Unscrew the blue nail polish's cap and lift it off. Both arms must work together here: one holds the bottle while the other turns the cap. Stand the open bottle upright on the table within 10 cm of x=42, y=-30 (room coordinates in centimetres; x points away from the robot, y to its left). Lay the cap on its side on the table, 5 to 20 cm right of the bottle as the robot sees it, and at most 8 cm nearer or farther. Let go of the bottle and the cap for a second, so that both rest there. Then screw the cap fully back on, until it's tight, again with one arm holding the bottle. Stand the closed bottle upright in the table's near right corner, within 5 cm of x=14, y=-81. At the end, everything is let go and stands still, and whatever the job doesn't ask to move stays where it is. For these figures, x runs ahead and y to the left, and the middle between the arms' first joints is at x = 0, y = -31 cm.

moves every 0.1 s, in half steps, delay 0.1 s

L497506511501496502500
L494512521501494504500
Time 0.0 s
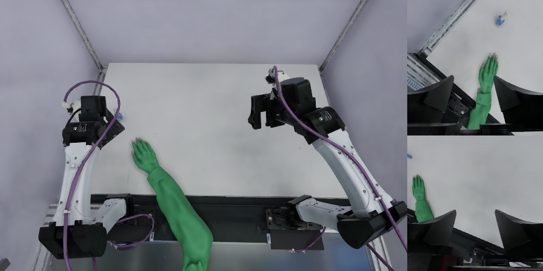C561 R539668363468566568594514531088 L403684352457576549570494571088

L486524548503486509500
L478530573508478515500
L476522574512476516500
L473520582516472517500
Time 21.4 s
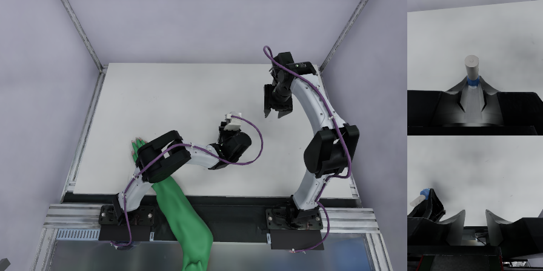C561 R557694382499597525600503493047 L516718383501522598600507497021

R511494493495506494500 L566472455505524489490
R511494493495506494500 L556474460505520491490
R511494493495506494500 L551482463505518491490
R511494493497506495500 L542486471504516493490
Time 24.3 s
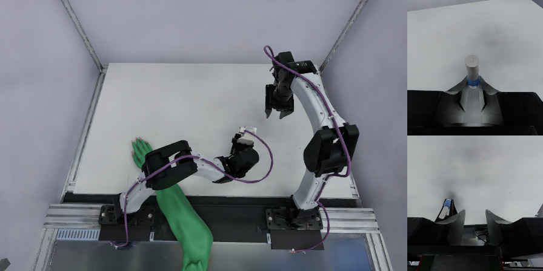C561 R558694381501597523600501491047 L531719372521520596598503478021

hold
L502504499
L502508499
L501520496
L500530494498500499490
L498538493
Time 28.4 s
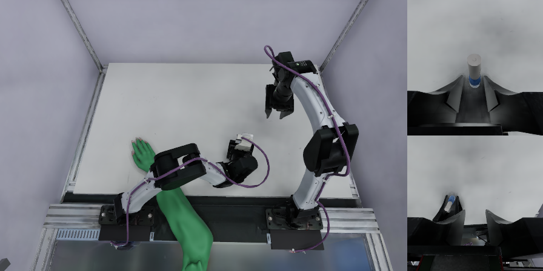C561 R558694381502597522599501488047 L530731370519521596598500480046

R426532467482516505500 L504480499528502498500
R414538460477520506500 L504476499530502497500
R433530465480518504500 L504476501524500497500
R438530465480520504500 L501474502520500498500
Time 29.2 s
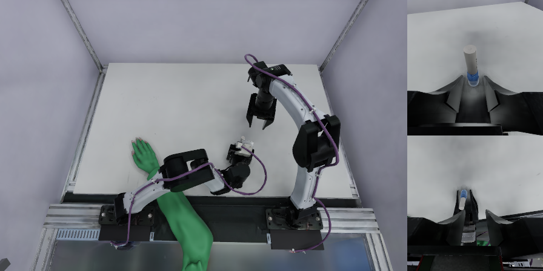C561 R542703374503600507596499473047 L530730369522506597598503478046

R461510476488510507500 L501474504506498495500
R462512474488508505500 L503474505506498495500
R460514473488506505500 L503474505506498493500
R464510475490504505500 L503474505506498493500
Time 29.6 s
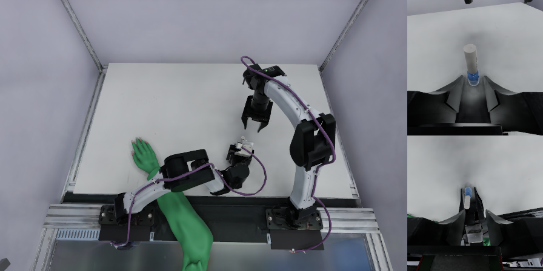C561 R538704373502600504595499468047 L530730369522505597597504478046

R470508476490504505500 L503474505506498493500
R471508477489502503500 L502474507504498493500
R472510475489502503500 L502474507504498493500
R470510474489502503500 L502474507504498493500
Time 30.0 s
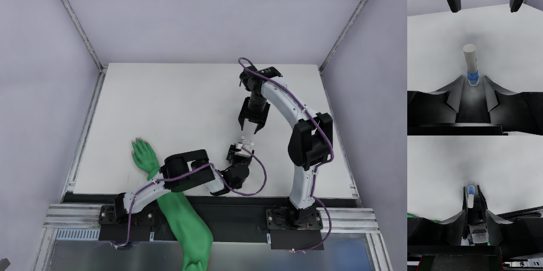C561 R535706372502600502594499465047 L530730369522505597597504478046

R475504478491500503500 L502474507504498493500
R481502480493500504500 L502474507504498493500
R485502481493498504500 L502474507504498493500
R486500483495498503500 L503476505504498493500
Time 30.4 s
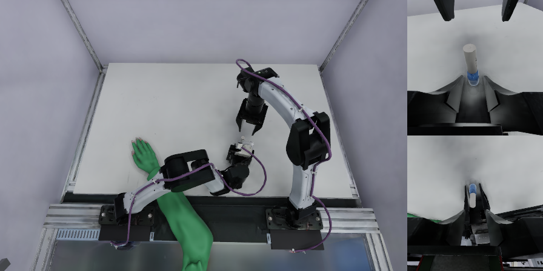C561 R534706371501600500593499463047 L530730369522505597597504478046

R486500483495498503500 L503476505504498493500
R488500484495498503500 L503478503504500495500
R488500484495496503500 L501482502
R488500484495496503500 L501484502
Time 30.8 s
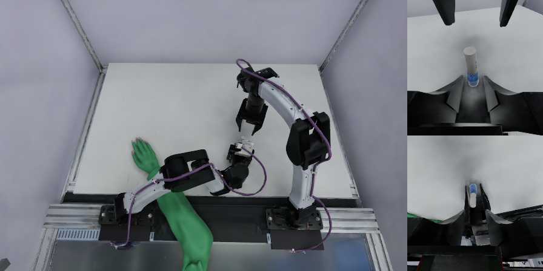C561 R534706371501600500593499463047 L531729369522504597597503478046

R488500484495496503500 L501484502
R489500482495496503500 L501486502
R488500484495496503500 L502486501
R488500484495496503500 L502486501
R488500484495496503500 L502486501
R488500484495496503500 L501486502
R488500484495496503500 L501486502
R490500484495496503500 L502488501
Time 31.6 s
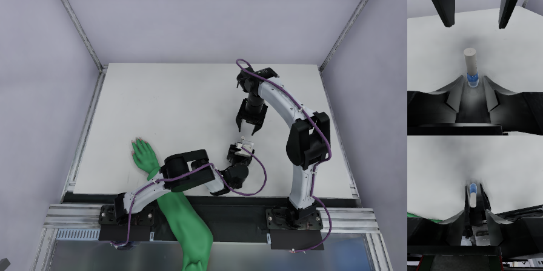C561 R533706371501600500593499463047 L531729369522503597597503478046

R492500485 L502488501
R497502489 L502488501
R500502492 L501488502
R502502492 L501488502
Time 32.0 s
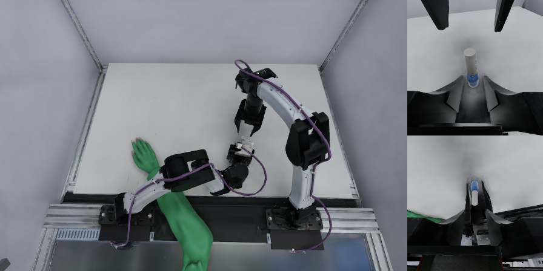C561 R532706370499600499593500464047 L531728369522503597597503478046

R502502492 L502488501
R502502492 L502490501
R502502492 L502490501
R502502492 L502490501
R502502492 L502490501
R502502494 L502490501
L502490501
L502490501
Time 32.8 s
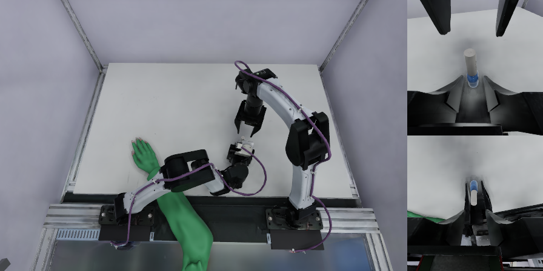C561 R532707369500600497593499464047 L531728369522503597597503478046

L502490501
L502492501
L502492501
L502494501
L502496501
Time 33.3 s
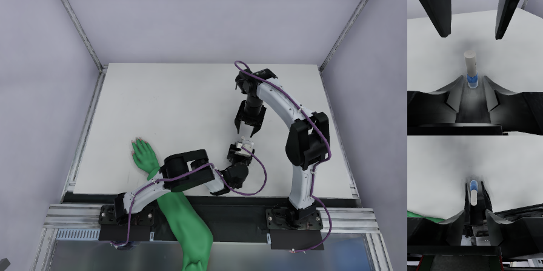C561 R532707369500600497593499464047 L531728369522503597597502478046

L502496501
hold
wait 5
R500504500 L498500501500500500488
R498510499 L496502501500500500488
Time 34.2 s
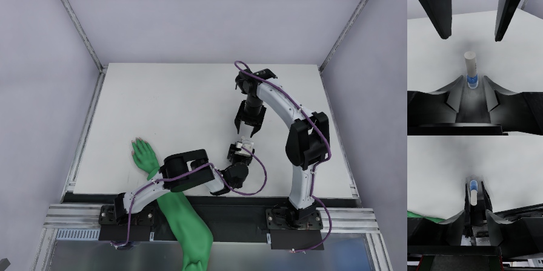C561 R532707369500600497593499464047 L531727369522503597597502478044

R496528501 L496502501500498500460
R493536504 L495502503500498500465
R491534510 L496502501500500500478
R489530516508502502500 L496502501500500500480
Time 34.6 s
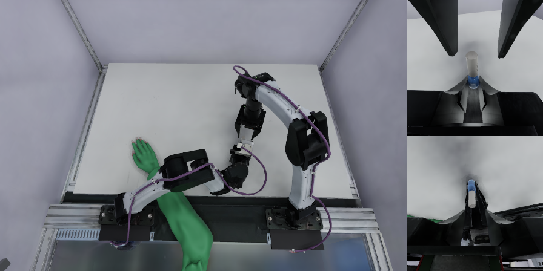C561 R533711366501600494593496465047 L531727369522502597597502478021

R490526520510502503500 L496502501500500500480
R490526520510502503500 L495502503500498500480
R490524518508502502500 L496502501
R490522518508502502500 L495502503
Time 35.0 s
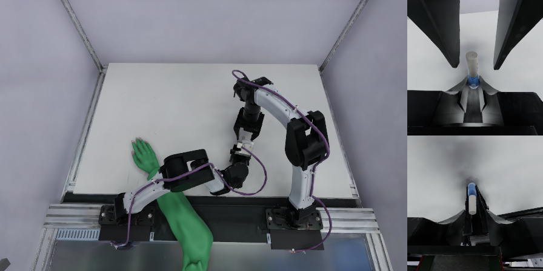C561 R532715366501600494594497465047 L531727369522502597597502478021

R490516518508502502500 L496502501
R493518517506502502500 L496502501
R493520515 L496502501
R493520515 L496502501
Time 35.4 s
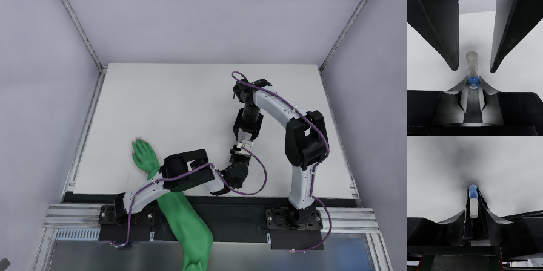C561 R532717367501600496594498465047 L531727369522502597597502478021

R494518513 L496502501
R494512513 L496502501
R494510513 L496502501
R497510511 L496502501
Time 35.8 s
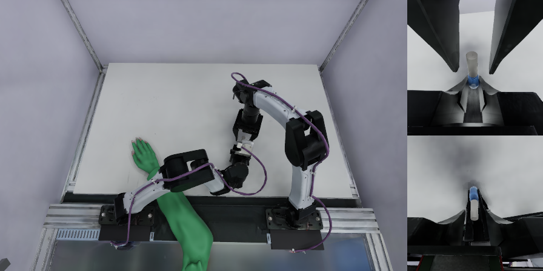C561 R531718367500600496594498466047 L531727369522502597597502478021

R497510511 L496502501
R497510511 L498504501
R497510511 L498504501
R497510511
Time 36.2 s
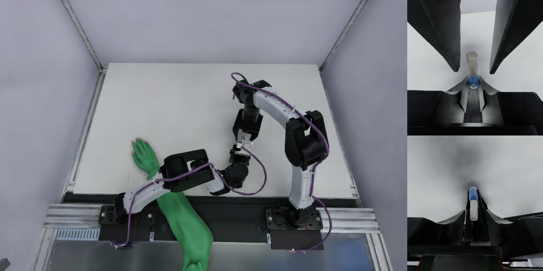C561 R531718367500600496594499466047 L531727369522502598598502478021

R497508510
R498508508
R498508508
R498508508
R498508508
R498508508
R498508508
R498508508
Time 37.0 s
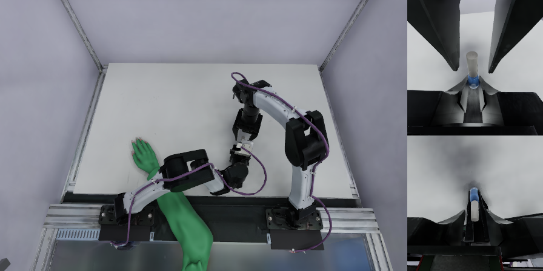C561 R531718368500600497594499466047 L531727369522502598598501478021

R498508506
R499508504
R499508502
R499508502
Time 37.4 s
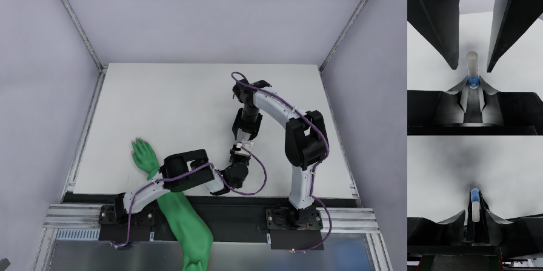C561 R531718368499600498594500465047 L531727369522502598598501478021

R502506501
R502506501
R502504501
R502504501
R502504501
R502504501
R502504501
R502504501
hold
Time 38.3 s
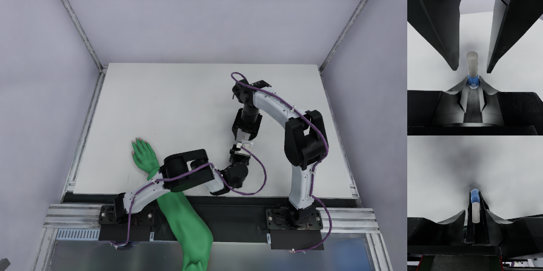C561 R531719368500600498594500465047 L530727369522502598598501478021

hold
hold
hold
R500500500500500500460
R500500500500500500460
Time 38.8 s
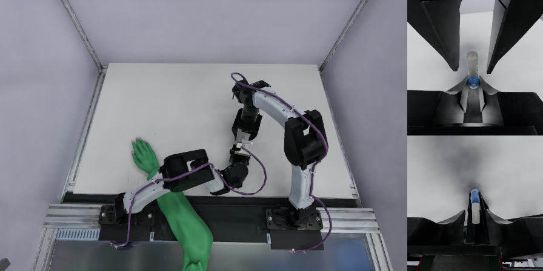C561 R531719368500600497594499465034 L530727369522502598598501478021

R502500501500500500466
R499500502500500500485
R500500500500500500485
R500500500500500500485
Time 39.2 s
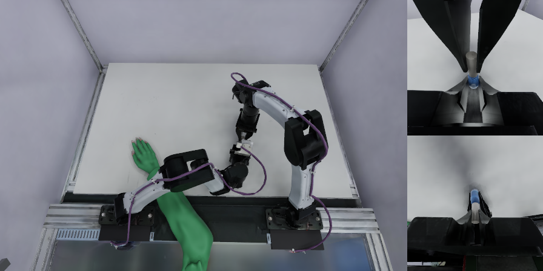C561 R531719368500600497594499465015 L530727369522502598598501478021

R498500501500484500490
R496498501500468500490
R494498500500434500490
R496498501500402500490
R498498499501380498490
R501496498501368498490 L503500497
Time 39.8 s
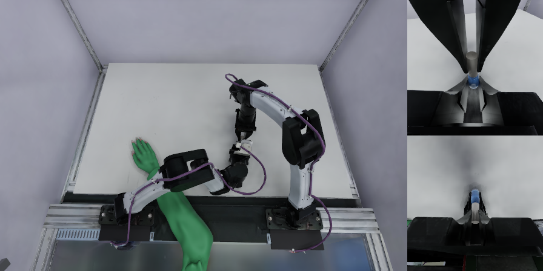C561 R529719369500600498600500496015 L530727370520502598598501479021

R501496498501364498490 L503500497
R502496499498362499490 L503500497
R502496499498362499490 L503500497
R505494497496362499490 L503500497
